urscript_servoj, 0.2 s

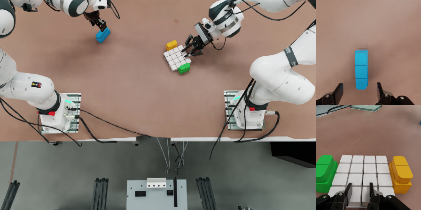R joints -37 45 57 -144 45 154 -145, 301 -195 39, -35 75 -56, 91 42 0, 35. L joints -8 8 -19 -138 7 145 4, 435 303 113, 0 3 -100, -60 -80 -2, 64. Camera -289 -20 1163, 24 -1 -97, -2 -100 0
servoj([-0.6513, 0.7808, 0.9896, -2.5187, 0.7820, 2.6843, -2.5314]) # right
rq_move(156) # right
servoj([-0.1376, 0.1442, -0.3245, -2.4140, 0.1196, 2.5238, 0.0745]) # left
rq_move(74) # left

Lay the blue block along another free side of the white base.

servoj([-0.6438, 0.7812, 0.9820, -2.5194, 0.7798, 2.6945, -2.5315]) # right
servoj([-0.1233, 0.1554, -0.3221, -2.4349, 0.0995, 2.5638, 0.1216]) # left
rq_move(72) # left
